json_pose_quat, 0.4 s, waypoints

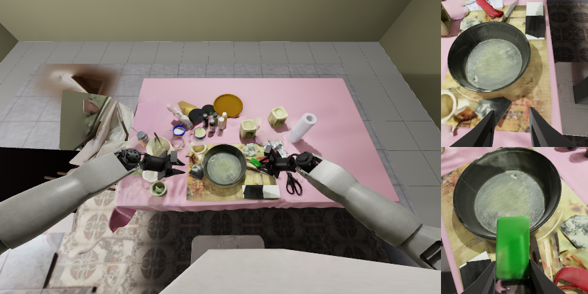R 466 -131 155, 24 69 -69, 88 -45 -14, 30. L 423 216 228, 8 -75 -66, -100 -7 -4, 32. Base. Head 0 62. Camera 157 62 930, 46 -1 -89, -1 -100 1
{"right": {"position": [0.466, -0.131, 0.155], "rotation": [0.260, -0.798, -0.454, -0.300], "gripper": 0.030}, "left": {"position": [0.423, 0.216, 0.228], "rotation": [0.269, 0.661, -0.625, 0.316], "gripper": 0.032}, "base": [0.000, 0.000, 0.000], "head": [0.000, 1.088]}

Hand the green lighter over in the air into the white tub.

{"right": {"position": [0.455, -0.025, 0.158], "rotation": [0.319, -0.674, -0.597, -0.298], "gripper": 0.000}, "left": {"position": [0.439, 0.155, 0.226], "rotation": [0.331, 0.653, -0.567, 0.378], "gripper": 0.031}}
